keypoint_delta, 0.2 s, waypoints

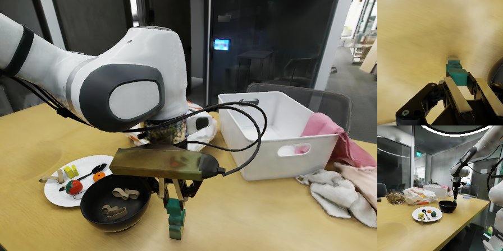R -38 357 314, 4 100 -4, -98 4 18, 32. Camera 457, -1 47 88, 100 2 0

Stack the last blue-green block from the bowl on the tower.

R501514504472502507534499496
